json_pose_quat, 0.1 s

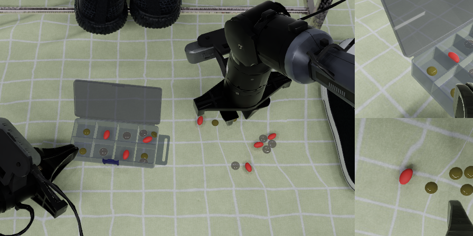R 336 -113 33, -2 -2 -100, 33 -94 1, 24. L 270 145 31, 61 -65 -45, -72 -69 1, 0. Camera 12 -1 714, 42 -3 -91, -1 -100 2
{"right": {"position": [0.336, -0.113, 0.033], "rotation": [0.010, 0.986, 0.166, -0.012], "gripper": 0.024}, "left": {"position": [0.270, 0.145, 0.031], "rotation": [0.209, 0.785, -0.333, 0.479], "gripper": 0.000}}

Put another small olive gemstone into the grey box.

{"right": {"position": [0.336, -0.114, 0.023], "rotation": [0.006, 0.986, 0.166, -0.012]}, "left": {"position": [0.272, 0.146, 0.025], "rotation": [0.203, 0.791, -0.330, 0.473]}}
